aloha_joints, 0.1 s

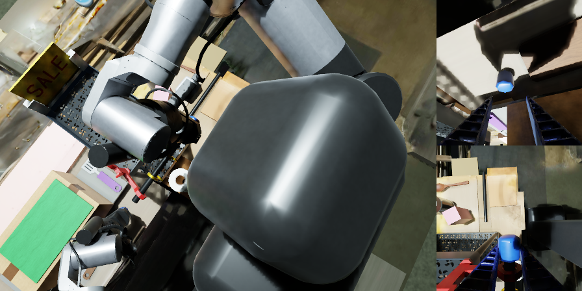R joints -119 -40 88 -107 -113 94 94, 263 -91 311, -7 -42 -90, -100 7 5, 32. L joints -36 66 -57 -102 53 51 -118, 375 267 40, 23 -9 -97, 39 92 1, 52. Camera 113 25 950, 10 -16 -98, -86 -51 0
[-0.623, 1.151, -0.993, -1.775, 0.924, 0.885, -2.052, 0.51, -2.080, -0.690, 1.537, -1.859, -1.978, 1.643, 1.634, 0.31]

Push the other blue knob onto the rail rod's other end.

[-0.608, 1.082, -1.003, -1.720, 0.857, 0.880, -2.110, 0.52, -2.080, -0.690, 1.537, -1.859, -1.978, 1.643, 1.634, 0.00]
